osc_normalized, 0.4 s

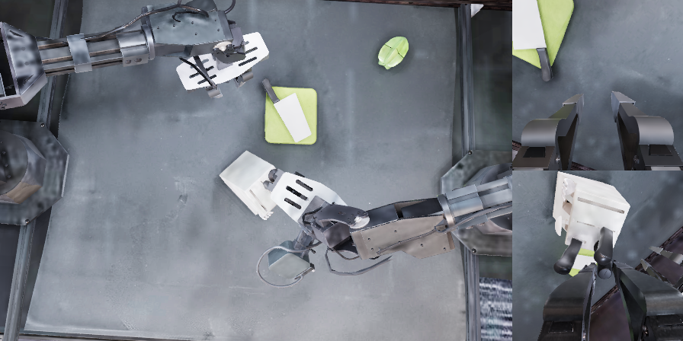R -17 -59 171, 40 41 -82, 32 78 54, 14. L 169 57 111, 5 1 -100, -48 88 -2, 29. Camera -164 -12 973, 20 1 -98, 6 -100 1

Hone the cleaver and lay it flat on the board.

[0.000, -0.002, -0.001, -0.011, 0.001, 0.000, 0.15, 0.000, 0.000, 0.000, 0.000, 0.000, 0.000, 0.10]
